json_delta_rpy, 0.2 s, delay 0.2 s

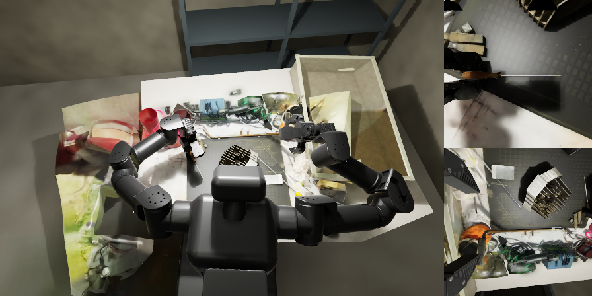R 416 -249 281, 39 18 -90, 91 8 41, 108. L 432 214 17, 0 0 -100, -48 88 0, 14. Camera -190 30 1275, 47 2 -88, 4 -100 0

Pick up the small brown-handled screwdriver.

{"right": {"position": {"x": -0.7, "y": 3.7, "z": -0.8}, "rotation": {"roll": 0.1, "pitch": -0.4, "yaw": 1.4}, "grip": 0.62}, "left": {"position": {"x": 0.8, "y": 0.6, "z": 7.0}, "grip": 0.00}}
